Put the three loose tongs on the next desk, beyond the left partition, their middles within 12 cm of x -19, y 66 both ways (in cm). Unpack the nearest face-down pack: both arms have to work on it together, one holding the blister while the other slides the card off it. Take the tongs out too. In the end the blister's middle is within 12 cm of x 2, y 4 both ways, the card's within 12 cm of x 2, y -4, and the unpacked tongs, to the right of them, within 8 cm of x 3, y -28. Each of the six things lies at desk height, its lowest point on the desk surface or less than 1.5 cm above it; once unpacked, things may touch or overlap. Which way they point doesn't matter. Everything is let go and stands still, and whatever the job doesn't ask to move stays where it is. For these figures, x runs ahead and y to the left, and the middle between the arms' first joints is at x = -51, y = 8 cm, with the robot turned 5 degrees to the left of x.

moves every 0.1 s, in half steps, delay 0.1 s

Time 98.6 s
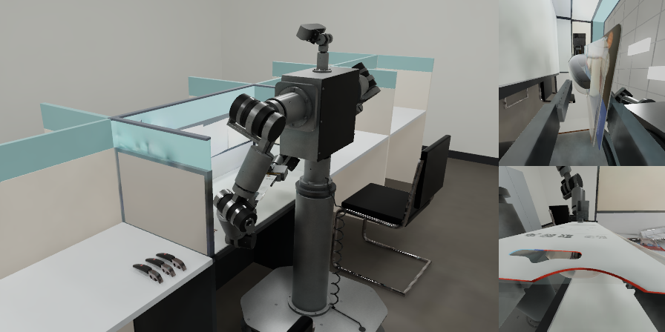C520 R514694713469515406405504532048e584639780 L507696688536485592491401488024e479655581

R500500500500500500462
R500500500500500500466
R500500500500500500466
R500500500500500500466
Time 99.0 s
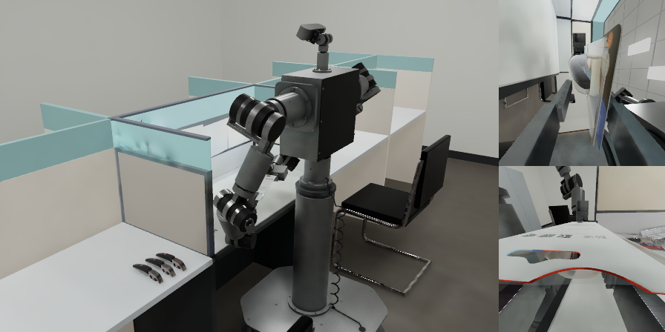C520 R514694713469515406405504532034e584639780 L507696688536485592491401488024e479655581

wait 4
L499502491502502499505
L495506484
L495504484
L494502485
L493500488
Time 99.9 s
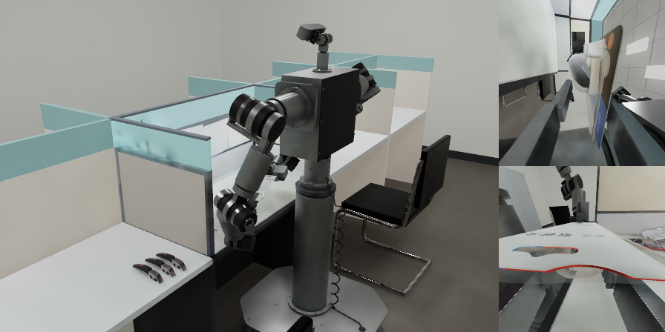C520 R514694712470515406405505531034e584639780 L507696686537483591489402486023e479655581

L496498488
L497498490498500501505
L498500494
L498500494500500500505
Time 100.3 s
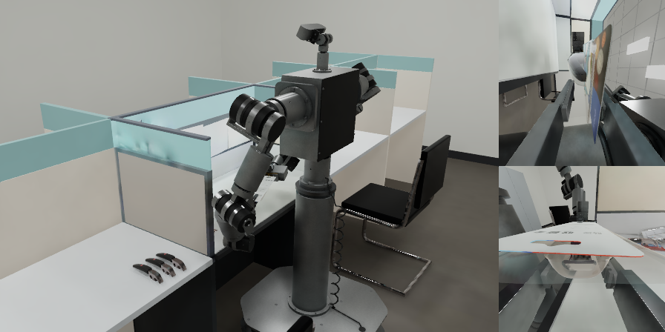C520 R514694713470515406405505531034e584639780 L507696683538484591490401487019e478654579

L498498494
L496498495500498500505
L496498495
L498498494500500500505
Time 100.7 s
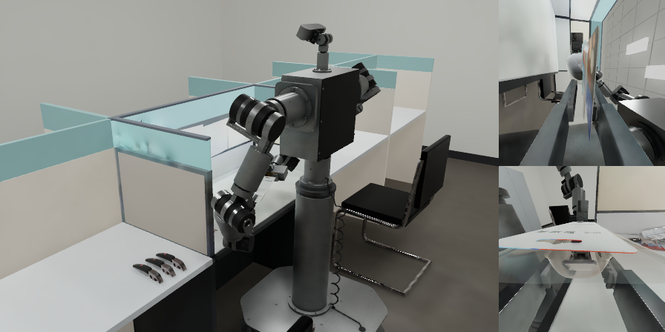C520 R514694713470515406405505531034e584639780 L506695682537484592490401487012e478654577

L497500492
L496502488500500500505
L497502485
L497502490500500500505
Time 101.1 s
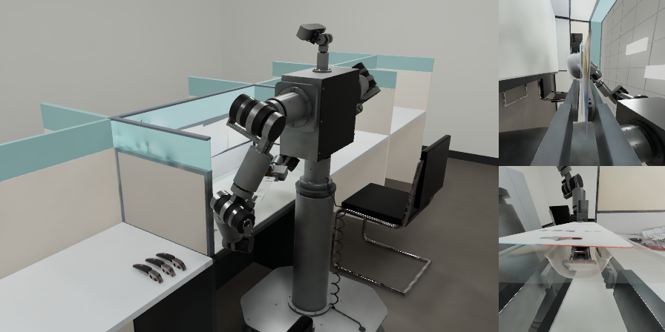C520 R515694712470515406405505531034e584639780 L505695680537484591490401486007e477654576

L496502491
L495502489
L496502488
L497502492
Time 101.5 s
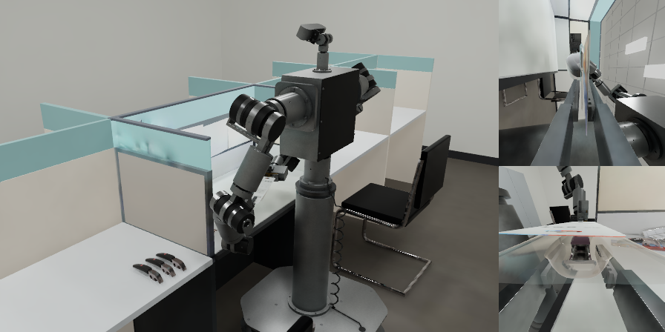C520 R515694712470515406405505531034e584639780 L505695678537483591490402486007e477654575

L497502492
L496502491
L497502492
L497502492
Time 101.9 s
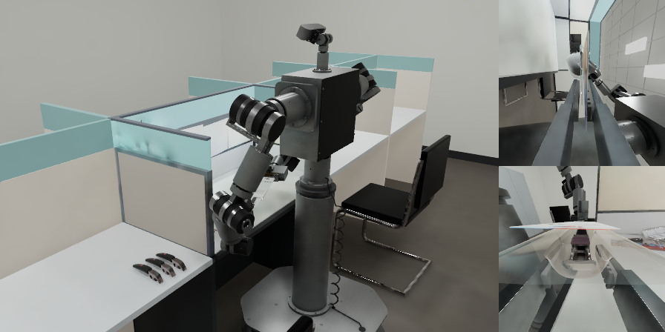C520 R515694712470515406405505531034e584639780 L504695677537483591490402486006e477653574

L498502494
L498502494
L497500492
L498500494
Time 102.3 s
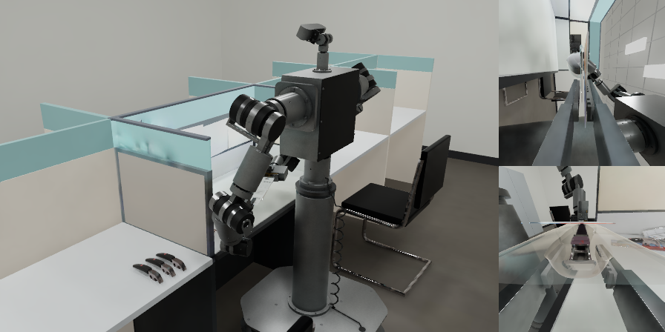C520 R515694712470515406405505531034e584639780 L504695675537483591490402486006e477653573

L498502494
L498500497500500500505
L498500497
L498502494500500500505
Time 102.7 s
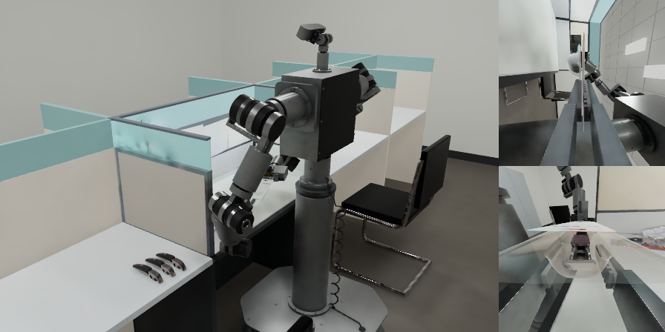C520 R515694712470515406405505531034e584639780 L503695674537483592490401486002e476653572

L499500496
L499500496
L498502494
L499502496
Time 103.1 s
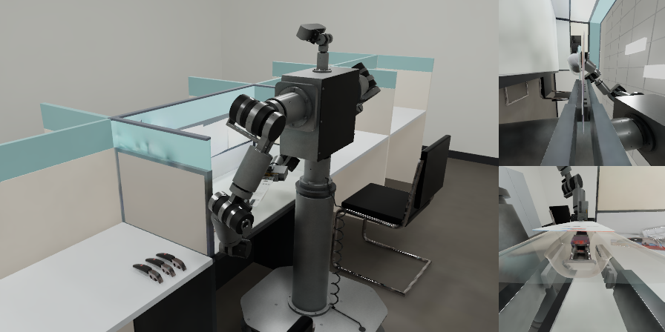C520 R515694712470515406405505531034e584639780 L503695673537483592490401486002e476653572

L499500496
L498500497
hold
hold
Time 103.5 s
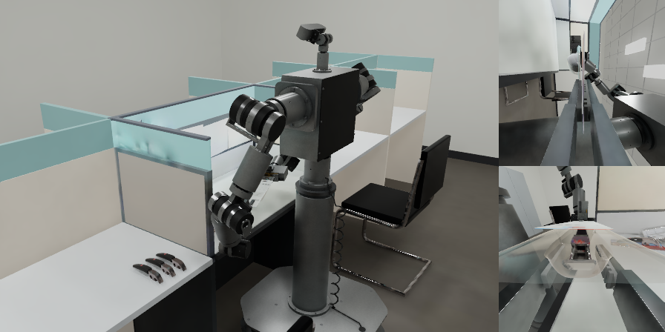C520 R515694712470515406405505531034e584639780 L502695672537483592490401486002e476653571

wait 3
R504500512 L498500494
R506498522 L496498488
R505498516 L497500492
R506498515 L498500494
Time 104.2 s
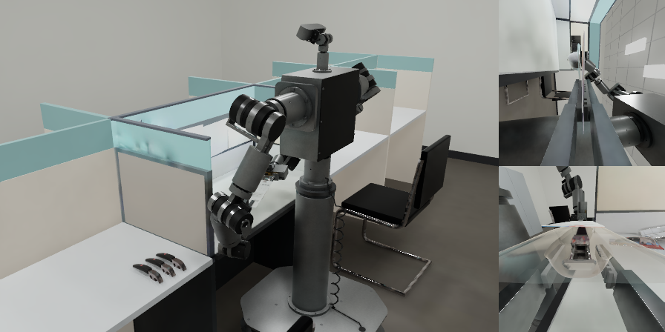C520 R515694715469515406405505532034e584639781 L502695671537483592490401486002e476652570

R508496521 L499498491
R505498516 L498500494
R505498516 L497500492
R508496521 L497498490
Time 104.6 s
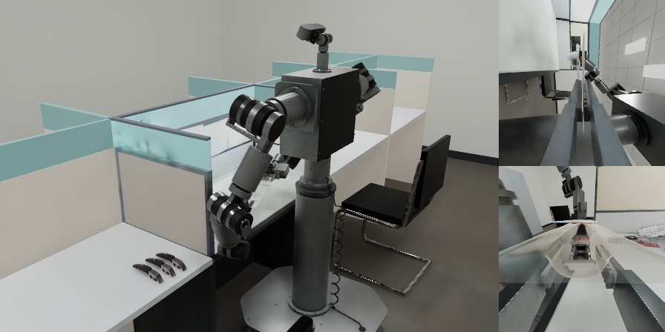C520 R517694719469515406405505532034e585638783 L502695670537484591490401486002e475652569

R505498514 L497500492
R505498516 L497500492
R508496524 L497500490
R505498514 L498500494
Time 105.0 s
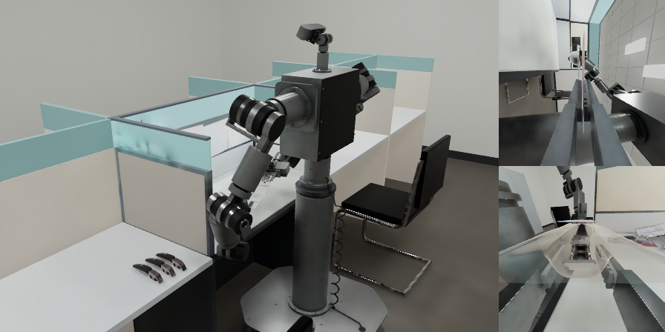C520 R518693723469515406405505532034e586637785 L501695668537484592490401486002e475652568

R505498514 L498500494
R508498524 L496500491
R505498516 L498500494
R505498514 L498498494
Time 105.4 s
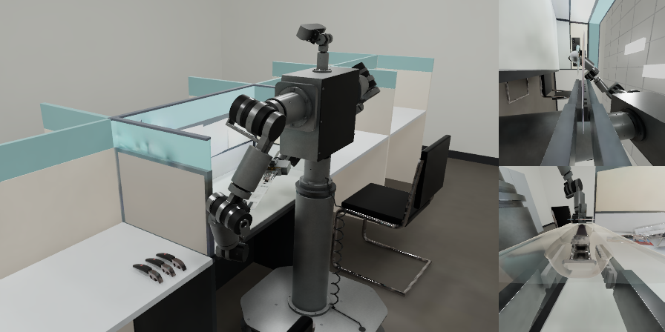C520 R519692727470515406405505531034e587637787 L500695666537484592490401486002e475651567

R508496521 L497498490
R506498515 L497500492
R505498516 L497500492
R508496521 L497500490
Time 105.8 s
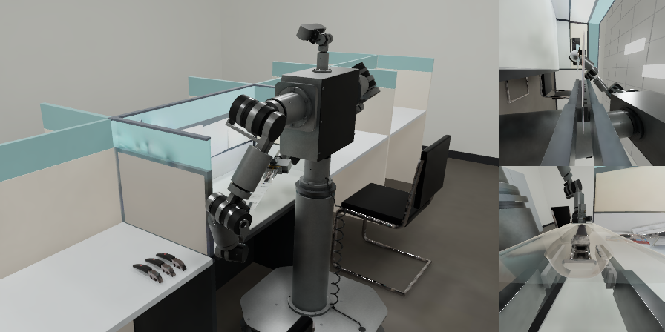C520 R520692731469515406405504532034e588636788 L500695664537484592490401486002e474651566

R505498514 L498500494
R505498514 L498500494
R507498517 L497498492
R505498516 L497498492
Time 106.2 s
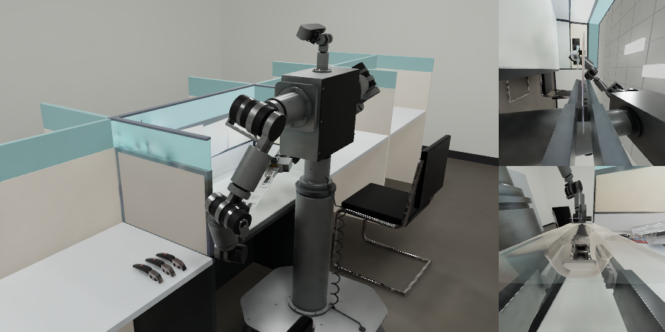C520 R522691734470515406405504531034e589636789 L499695663537484592490401486002e474650565

R503498515 L498500494
R505498514 L498500494
R504498512 L498500494
R504498512 L498500494
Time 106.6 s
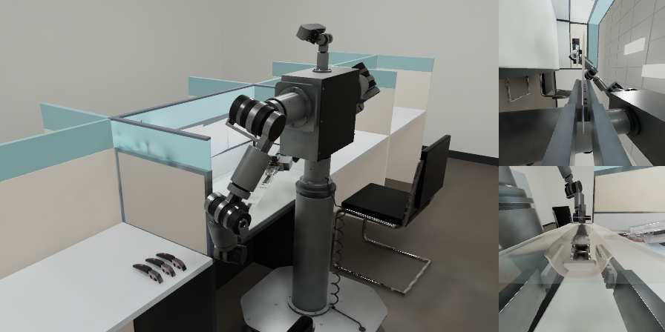C520 R522691738469515406405504532034e589636790 L499695662537484592490401486002e474650564

R504498509 L498500494
R504500509 L498500494
R504500509
R503498508 L499500498
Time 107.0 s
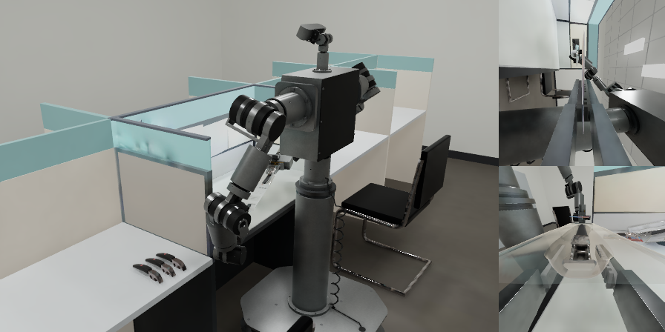C520 R523690741469515406405504532034e589636790 L498695660537484592490401486002e473650563

R502498506 L499500496
R502500506 L499500496
R502500506
R502488503 L499488498
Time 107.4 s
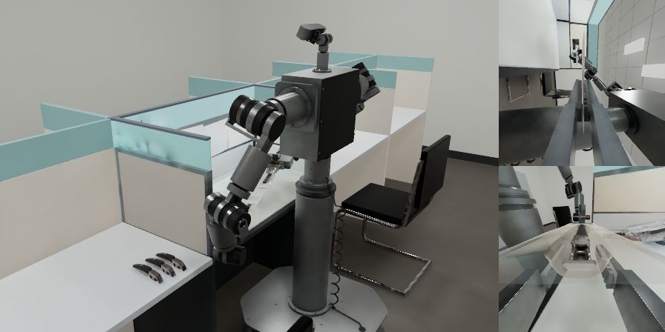C520 R524690742469515406405504532034e590636790 L498695660537484592490401486002e473649562

R504476505 L499476496
R499484508 L499486496
R500498503
hold
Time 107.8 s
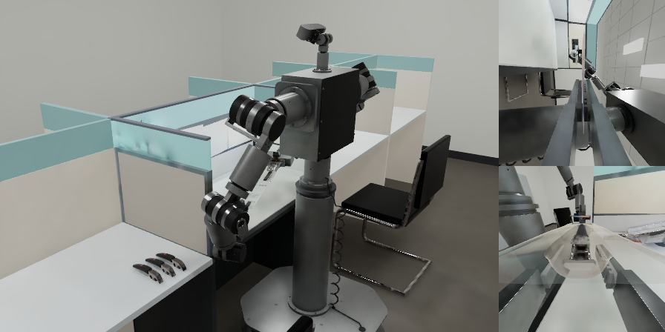C520 R524687743470515406405505532034e591633795 L498691659537483591489402486002e472648560

hold
hold
R500502497e500504497
R501508487497502500490e506508495
R502514472495504496490e510512493
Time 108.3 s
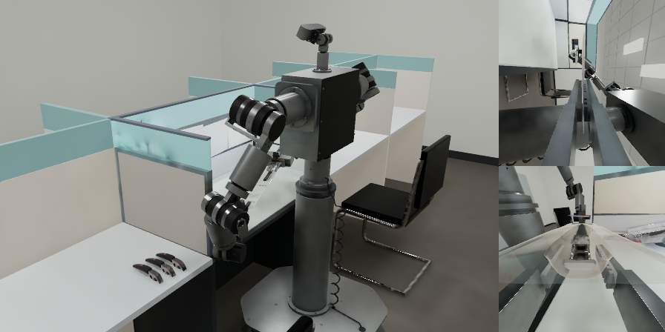C520 R524687742469515406405505532034e592634795 L498691659537483591489402486002e472648560

R502520459495506494490e519518491
R502524449494508495490e523524488
R507528438492508493490e526528481
R503524429491510491490e532532479
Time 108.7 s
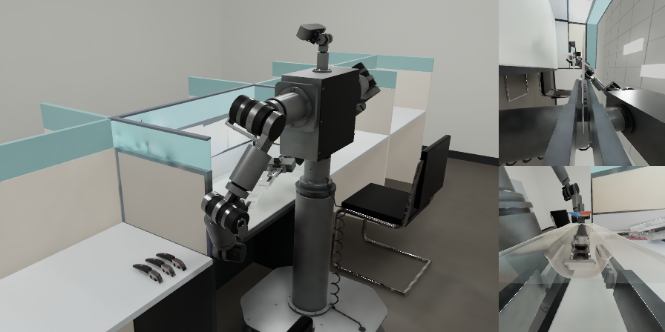C520 R525692733465512407407510536034e596638792 L498691659537483591489402486002e472648560

R502522424491514491490e538534477
R501516423491516491490e546536474
R496508424491516491490e549538469
R491502430492520493490e551536465
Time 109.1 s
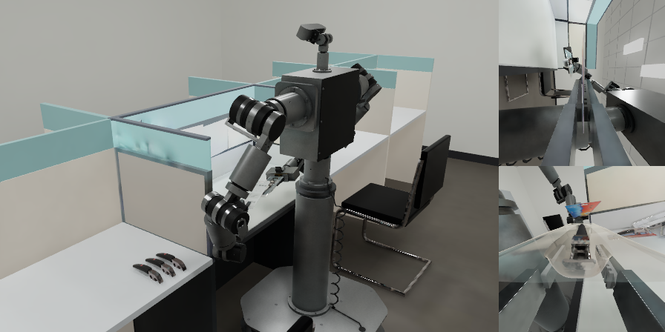C520 R525696716456508411413518545034e604645787 L498691659537483591489402486002e472648560

R485496442495524494490e560534464
R481492457497526492490e565534460
R475488479497532492490e567530456
R471488501499536491490e571526455
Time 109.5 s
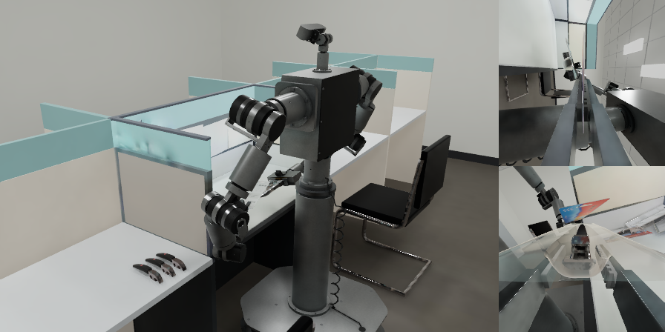C520 R521694705440508420424525560034e617652779 L498691659537483591489402486002e472648560

R471490528502540489490e575520453
R474496556505544486490e578516451
R482504585507546485490e578510448
R494512608508548484490e577504449
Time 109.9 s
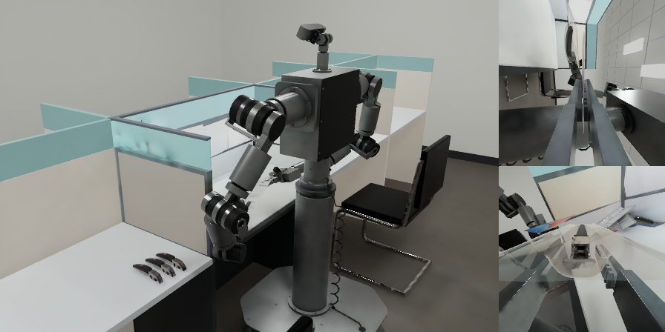C520 R514692713419515443448528581034e633657769 L498691659537483591489402486002e472648560

R510520629510552480490e577498449
R530526644512552476490e576492447
R551530656514552475490e571486451
R571532661517550475490e568482451
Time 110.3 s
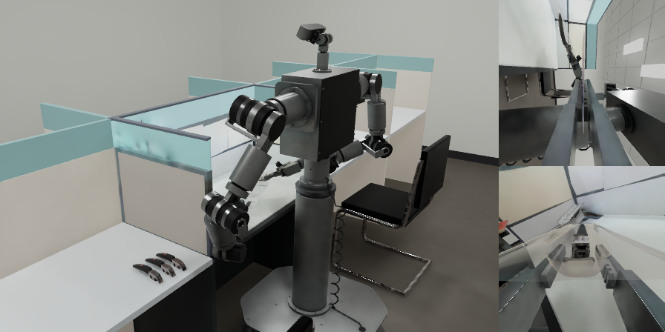C520 R518696742407532480488526596034e649656758 L498691659537483591489402486002e472648560

R589532656514548475490e562480452
R602530643510548473490e555478457
R607524633514542475490e547478463
R606518615511538477490e541478468
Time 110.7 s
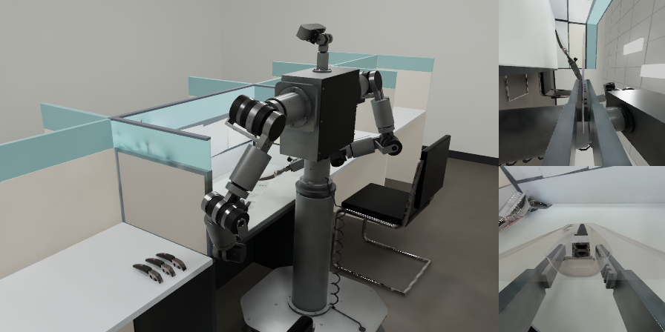C520 R537702775415549517527514595034e662652749 L498691659537483591489402486002e472648560

R599510596510532480490e534480472
R585508576510526483490e526482478
R564504555506518488490e519486486
R538502529502510493490e511492492
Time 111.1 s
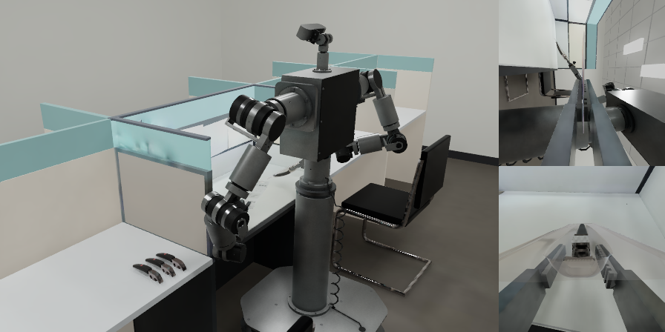C520 R556704794428558538548502588034e669648743 L498691659537483591489402486002e472648560

R515502511e504496495
R505502504
R504502502
R504502502
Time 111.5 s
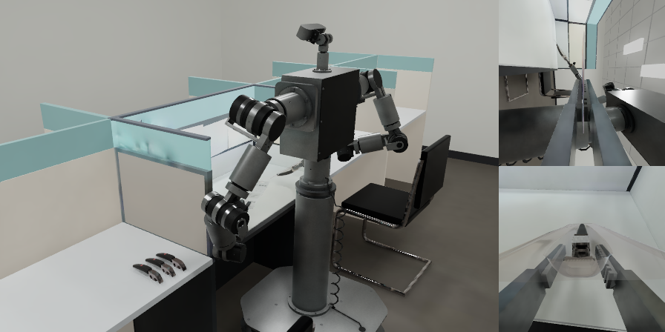C520 R559704797430559541551501586034e670647742 L498691659537483591489402486002e472648560

R504502502
R502502503
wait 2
L499502508498500501500e500500503
L496508528499498506500e504506512
L493514555498494511500e510514525
L492516580497490512500e516518533
L487518601495486514500e522522544
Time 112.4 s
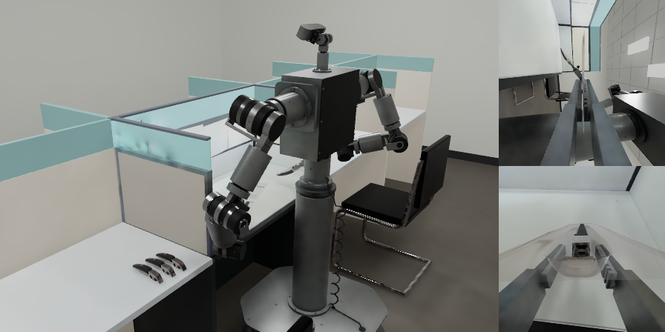C520 R559704797430559541551501586034e670647742 L497694667534488593496401488002e473650563

L480518616492484516500e526524553
L476518624489482513500e532524558
L475518625488478511500e537522565
L474514620484478509500e540518565
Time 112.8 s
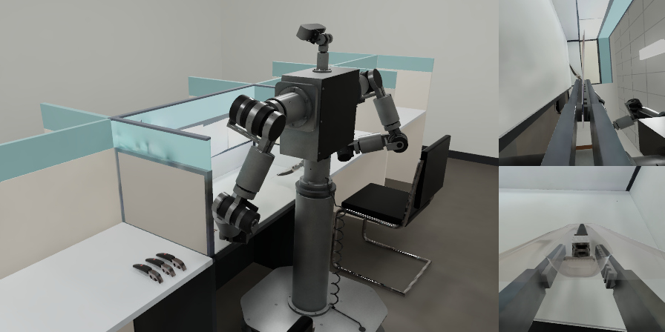C520 R559704797430559541551501586034e670647742 L492699693523498597508400496002e480654575

L474514613481480504500e543514565
L481518603480482500500e545512569
L489518590480484497500e545506566
L498516576481486494500e544502560
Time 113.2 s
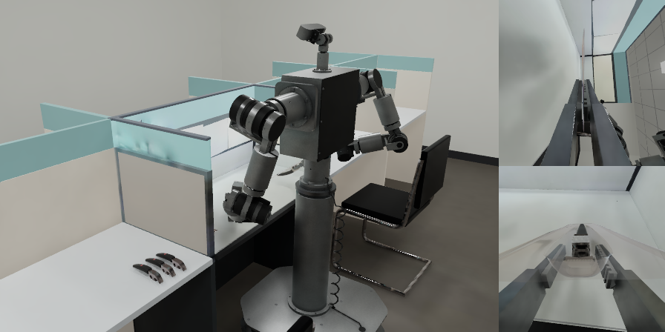C520 R559704797430559541551501586034e670647742 L486703716508513599511401512002e489657589

L509516563480488490500e542500554
L515516548480492490500e537498545
L520514537485496489500e530496538
L516510525490498493500e521496529
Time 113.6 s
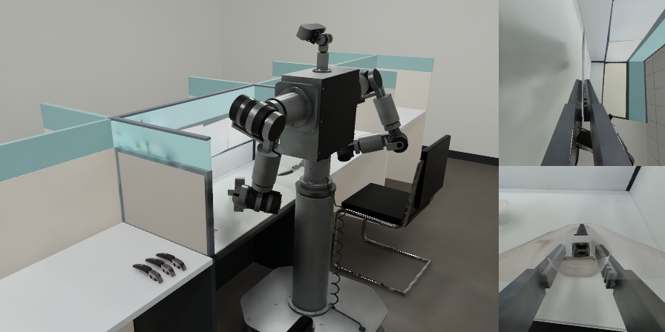C520 R559704797430559541551501586034e670647742 L488707728501527596503404527002e497657599

L511504515495498496500e513498515
L504502505e504500505
hold
hold
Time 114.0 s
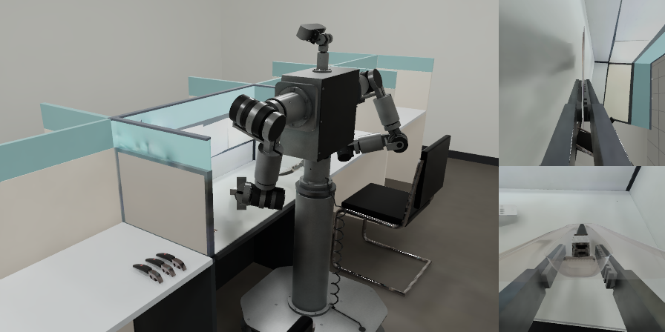C520 R559704797430559541551501586034e670647743 L490708731501531595500405531002e500657603

hold
hold
R497496502497500492490 L500508500
R492492506492500486490 L500516500
R489490508491500484490 L500518500
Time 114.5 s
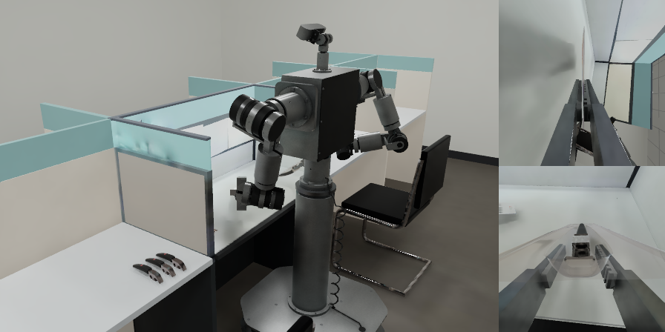C520 R559704797433563540552501586034e669648747 L490709731501531595500405531002e499657603

R488488507491500484490 L500518500
R489488508492500486490 L501516502
R487486509493500488490 L501516502
R486486508491500487490 L500510500500500500514
